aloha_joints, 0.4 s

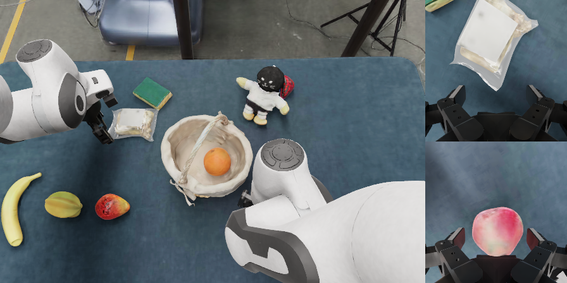R joints 22 -7 0 -171 1 154 4, 259 -147 60, -15 -5 -99, -46 -88 12, 85. L joints 14 19 -8 -133 -5 151 27, 515 293 61, -1 -8 -100, -88 -48 5, 85. Camera 118 -26 857, 41 2 -91, 1 -100 -1
[0.244, 0.338, -0.133, -2.321, -0.083, 2.636, 0.472, 1.00, 0.381, -0.126, -0.002, -2.977, 0.010, 2.695, 0.072, 1.00]

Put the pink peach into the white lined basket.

[0.244, 0.338, -0.133, -2.321, -0.083, 2.636, 0.472, 1.00, 0.381, -0.073, -0.002, -2.994, 0.003, 2.777, 0.056, 0.99]
